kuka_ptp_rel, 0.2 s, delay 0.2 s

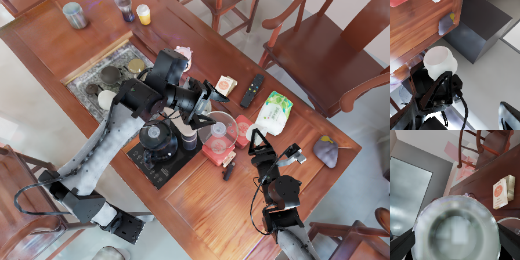R joints 35 97 53 40 1 64, 424 -21 244, 83 55 -7, 18 -40 -90, 63. L joints -10 101 108 -54 44 -87, 410 116 330, 35 -77 -53, 70 -16 70, 71. Camera 150 60 896, 30 14 -94, 43 -90 0

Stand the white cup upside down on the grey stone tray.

R: PTP_REL {A1 1.24, A2 1.91, A3 1.94, A4 2.60, A5 1.01, A6 1.88}
R: GRIP(50.0)
L: PTP_REL {A1 -0.09, A2 0.37, A3 0.40, A4 -0.27, A5 0.08, A6 0.05}
L: GRIP(71.4)
